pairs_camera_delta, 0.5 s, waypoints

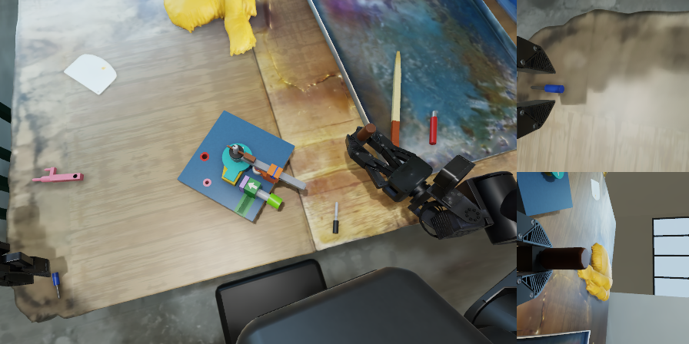R 213 -76 618, -61 -68 42, 79 -59 18, 26. L -479 221 611, 6 44 89, 94 -34 11, 32. Camera 709, 0 -32 -95

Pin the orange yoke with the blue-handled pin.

R: position x=+0 y=+0 z=+0 rotation rx=+0.0 ry=+0.0 rz=+0.0 grip=-26 | L: position x=+6 y=+15 z=+24 rotation rx=+1.1 ry=+0.2 rz=+2.2 grip=+6
